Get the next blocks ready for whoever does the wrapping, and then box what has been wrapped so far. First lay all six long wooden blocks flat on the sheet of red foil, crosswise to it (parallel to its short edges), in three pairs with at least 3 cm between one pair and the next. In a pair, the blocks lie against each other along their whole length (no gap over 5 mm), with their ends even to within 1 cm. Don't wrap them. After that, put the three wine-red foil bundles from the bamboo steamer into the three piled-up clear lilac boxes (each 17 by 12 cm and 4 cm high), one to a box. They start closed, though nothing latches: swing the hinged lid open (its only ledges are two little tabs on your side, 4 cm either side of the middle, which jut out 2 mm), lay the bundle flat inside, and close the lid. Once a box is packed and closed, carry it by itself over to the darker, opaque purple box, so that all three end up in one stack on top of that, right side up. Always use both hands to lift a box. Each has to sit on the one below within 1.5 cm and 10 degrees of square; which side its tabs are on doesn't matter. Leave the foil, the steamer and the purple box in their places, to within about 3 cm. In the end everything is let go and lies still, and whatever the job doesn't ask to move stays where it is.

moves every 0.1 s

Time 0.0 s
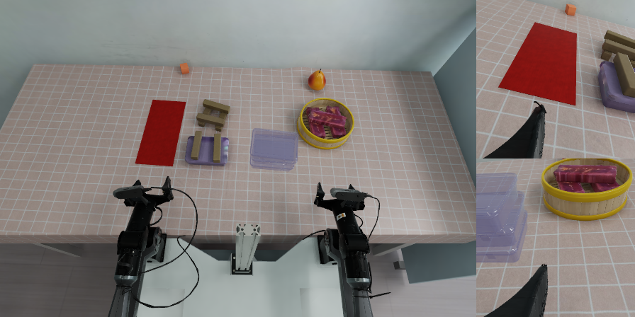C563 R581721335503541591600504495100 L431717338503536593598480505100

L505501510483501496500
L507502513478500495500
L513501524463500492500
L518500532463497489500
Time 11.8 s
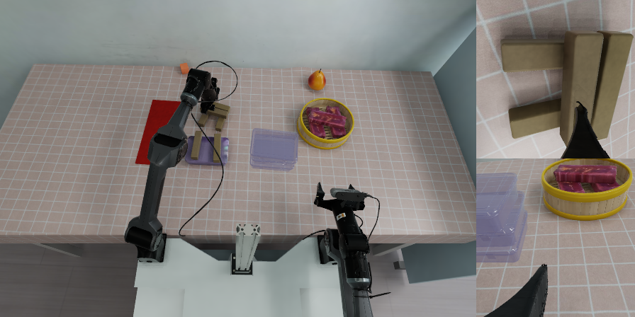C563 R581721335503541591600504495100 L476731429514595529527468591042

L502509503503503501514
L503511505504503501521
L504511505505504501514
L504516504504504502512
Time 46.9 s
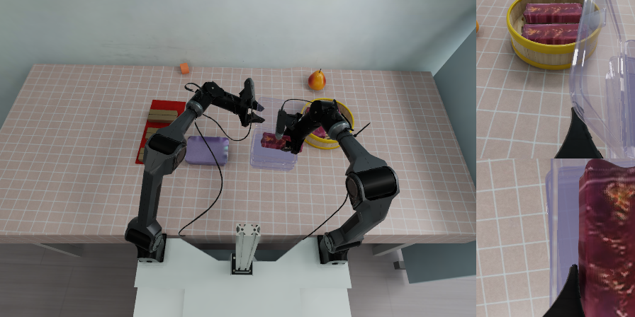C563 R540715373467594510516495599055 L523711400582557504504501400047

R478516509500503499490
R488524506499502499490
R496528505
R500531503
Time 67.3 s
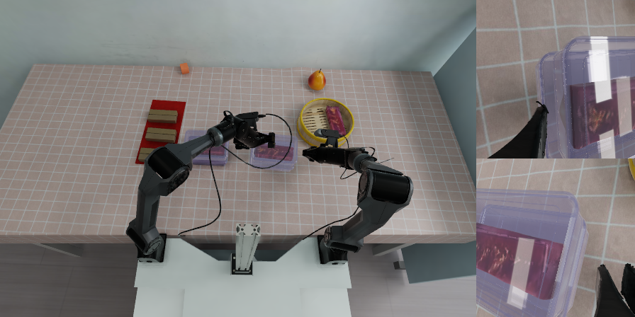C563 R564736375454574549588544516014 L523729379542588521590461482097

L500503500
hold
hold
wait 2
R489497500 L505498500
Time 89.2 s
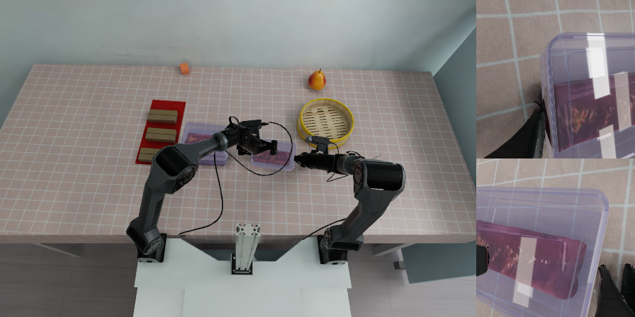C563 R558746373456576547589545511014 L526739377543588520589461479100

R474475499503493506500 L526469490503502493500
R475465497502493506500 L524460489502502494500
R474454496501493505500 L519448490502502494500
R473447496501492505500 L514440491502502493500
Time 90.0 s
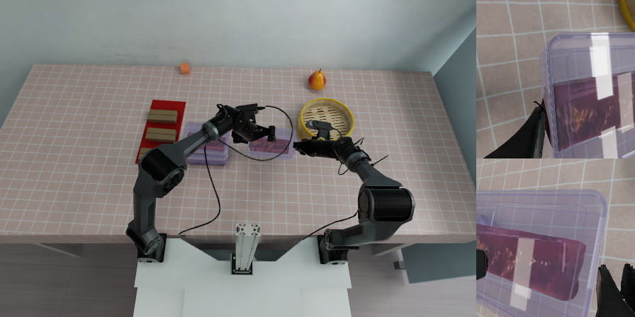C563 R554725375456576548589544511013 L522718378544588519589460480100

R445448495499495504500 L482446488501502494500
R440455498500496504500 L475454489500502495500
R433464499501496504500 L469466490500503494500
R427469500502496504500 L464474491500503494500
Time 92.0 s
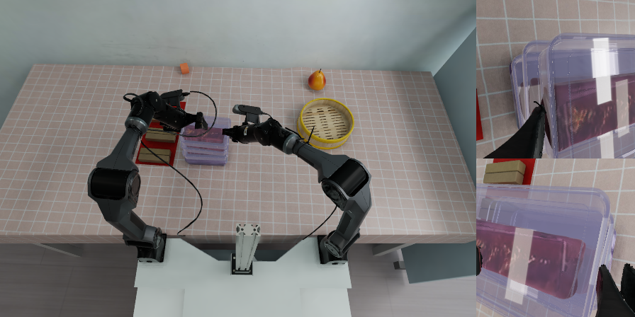C563 R495714380454578543589544514013 L463705382542588523590460484100

R487488500504499505500 L510498495499502497500
R487488499503499505500 L511498495499502497500
R488488498503498504500 L511499495498502497500
R488489498503498504500 L511499495498502497500
R488489498503498504500 L511499495498502497500
R488489499503498504500 L511499495498502497500
R488489498503498504500 L511499495498502497500
R488489498503498504500 L511499495498502497500
R488489498503499504500 L511499495498502497500
R488489498503499504500 L511499495498502497500
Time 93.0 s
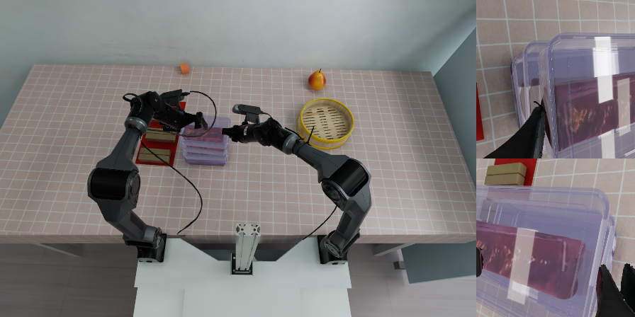C563 R495714380454578544589544515013 L462705382542588523590460484100

R488489498503498504500 L511499495498502497500
R488489499503498504500 L511499495498502497500
R488489499503498504500 L512499495498502497500
R487493497503499505500 L511504496498502497500
R486498496503499505500 L510509497497502497500
R486500497503499504500 L509511497498502497500
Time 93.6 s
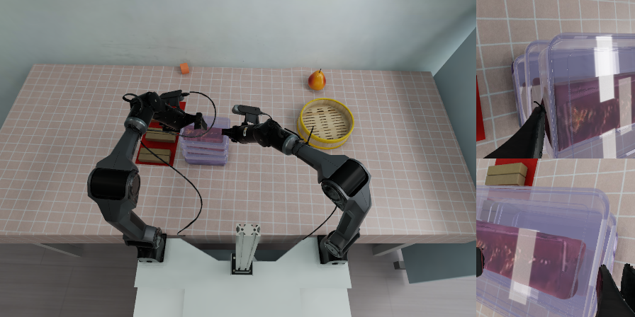C563 R494714380454577544589544515013 L462706382542588523590461484100

R487501497502499504500 L509512497498502497500
R492501500502500503500 L507511498498502498500
R496500503502501503500 L505510499498501500500
R500502502500501501500 L500507502499500501500
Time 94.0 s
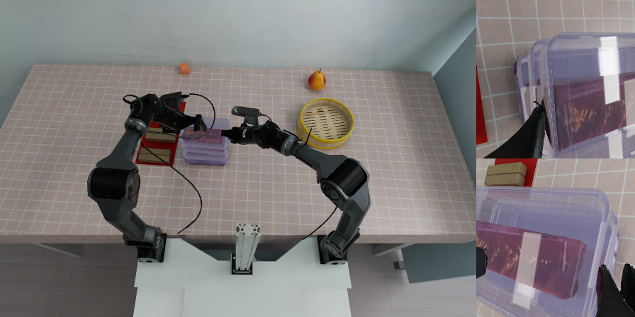C563 R494716380454577545588544515013 L462708382542588523590461483100

R504505501499501499500 L496505504500500503500
R509500501500501500500 L493504503
R514495501501501501500 L490504502
R520492499 L487496501
R526489498499501500500 L483489502
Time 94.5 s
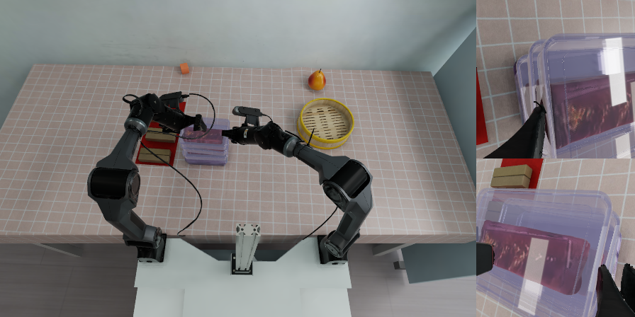C563 R495713379452574546587546517013 L461707382543588522590461482100

R536490488498501498517 L469486499
R545493478497501496517 L456486495
R548497467496501495533 L448488486502498503500
R546498462495501495525 L446489479503497504500
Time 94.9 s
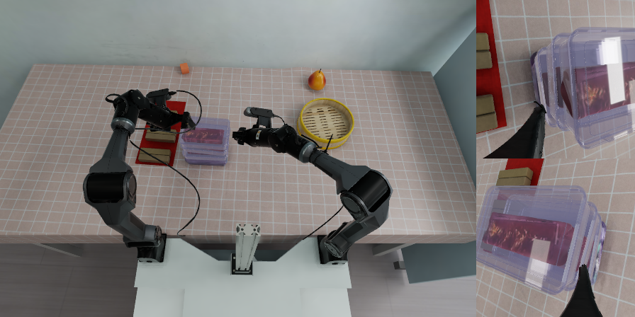C563 R504707372451573547586547518047 L451701379543587523590460482100

R542498461496501496538 L446490473504496505500
R540498461496501496527 L447493470504495505500
R530502473496501496514 L462498479503497505500
R522506485496501496500 L477502488501498504500
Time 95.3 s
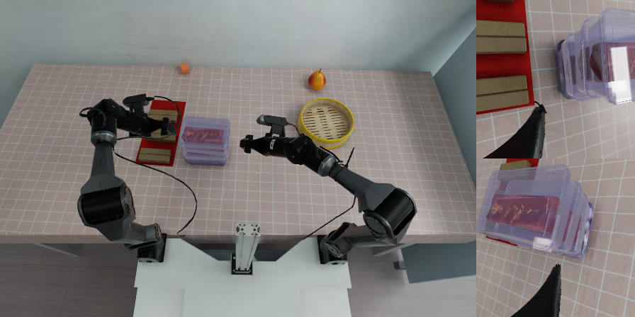C563 R511702363450573547586548517079 L438698373541586530591463483100

R515510492496501496500 L487504495499499503500
R513512494496501495500 L489505498499498502500
R513512495496501495500 L490505498498498502500
R513511495496501496500 L490505498498498503500
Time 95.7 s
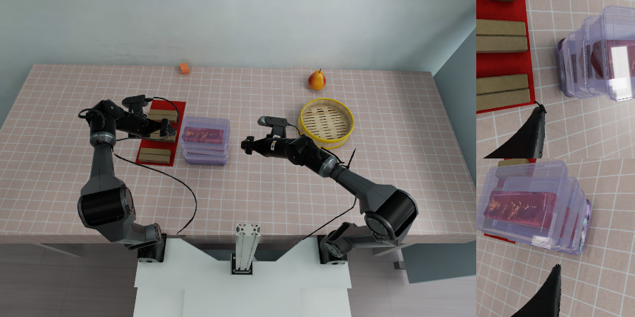C563 R513703362451574546587547517079 L438698372540586530591463483100

R511509496497501497500 L491504498499499502500
R507505498498501498500 L493504499
R504502500 L495503499
R502501501 L498502500
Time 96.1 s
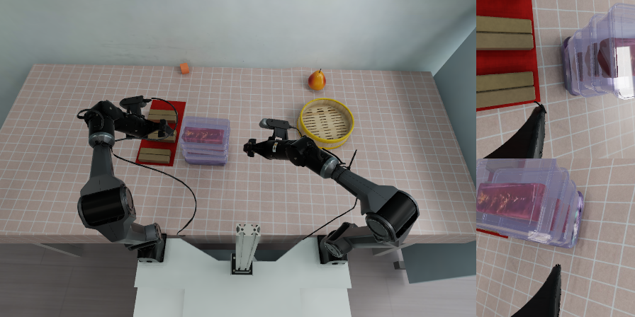C563 R515705361453576544588545515079 L436698371539587530592464484100

hold
hold
hold
hold
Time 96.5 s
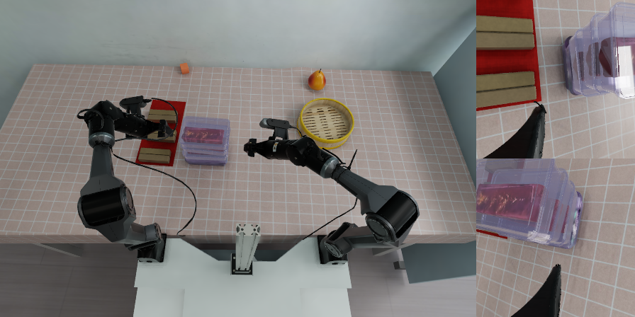C563 R515705361453576544588545515079 L436698371539587530592465484100

hold
hold
hold
hold
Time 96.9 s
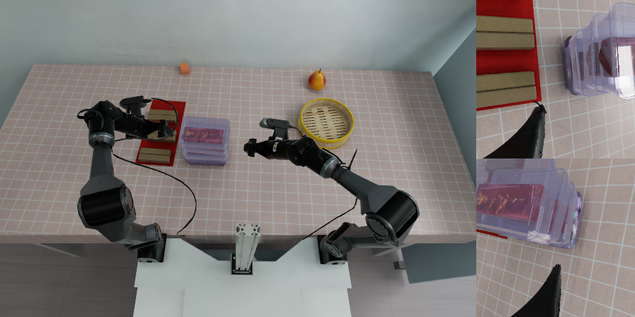C563 R515705361453576544588545515079 L436698371539587530592465484100

hold
hold
hold
hold
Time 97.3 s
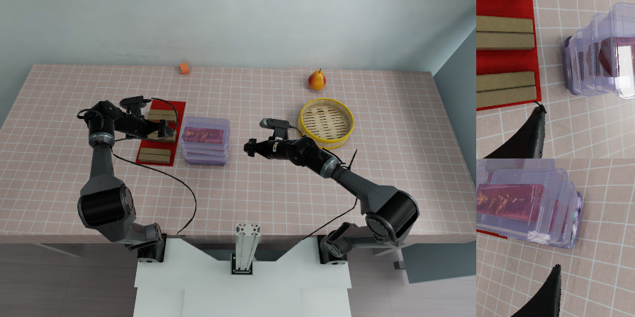C563 R515705361453576544588545515079 L436698371539587530592465484100

done
